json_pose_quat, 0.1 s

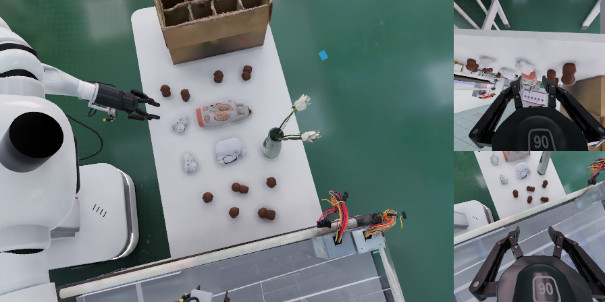R 343 -351 340, 26 45 -85, 94 -32 12, 74. L 206 302 72, 79 -19 -58, 8 98 -20, 53. Camera 404 -215 1333, 4 24 -97, 99 -15 0
{"right": {"position": [0.343, -0.351, 0.340], "rotation": [0.105, -0.773, -0.574, -0.248], "gripper": 0.074}, "left": {"position": [0.206, 0.302, 0.072], "rotation": [0.445, -0.008, 0.889, -0.111], "gripper": 0.053}}

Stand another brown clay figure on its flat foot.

{"right": {"position": [0.342, -0.351, 0.340]}, "left": {"position": [0.219, 0.269, 0.075], "rotation": [0.447, -0.004, 0.883, -0.143], "gripper": 0.054}}
